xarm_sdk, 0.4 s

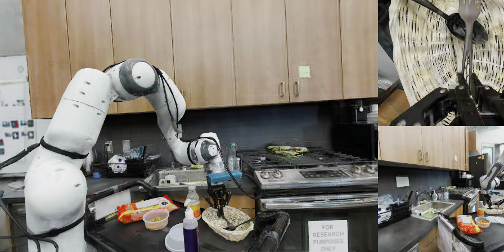R 539 -145 51, -14 -18 -97, -79 61 0, 12. Camera -174 -537 459, 81 59 -3, 59 -81 -7
arm.set_servo_cartesian([539.1, -144.8, 51.2, 179.9, -13.0, -127.4])
arm.set_gripper_position(119)

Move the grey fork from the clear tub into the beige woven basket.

arm.set_servo_cartesian([541.1, -148.2, 29.6, 179.8, -13.7, -127.2])
arm.set_gripper_position(313)
